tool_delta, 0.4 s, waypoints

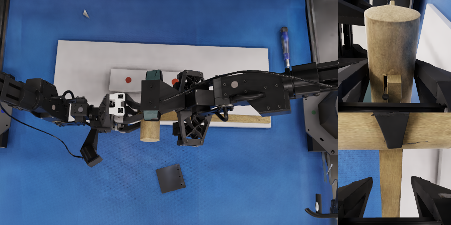R 40 671 134, -32 95 0, 2 0 100, 41. L -11 675 136, 100 6 -2, -6 99 -9, 39. Camera 794, 4 98 21, 100 -4 0

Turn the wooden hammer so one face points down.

R492498509500528500501 L500499500499502402461
